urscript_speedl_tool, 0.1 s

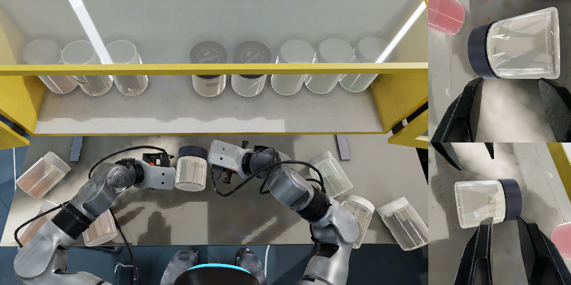R 0 636 244, -67 66 34, 24 -24 94, 19. L -116 693 243, 56 73 38, -7 50 -86, 48. Camera 805, 0 91 41, 100 0 0

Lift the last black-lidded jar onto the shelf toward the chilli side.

speedl(in_tool([-0.044, -0.035, 0.062, 0.30, -0.08, -0.03]), a=5) # right
rq_move(200) # right
speedl(in_tool([-0.023, 0.011, -0.005, -0.23, 0.03, -0.19]), a=5) # left
rq_move(105) # left
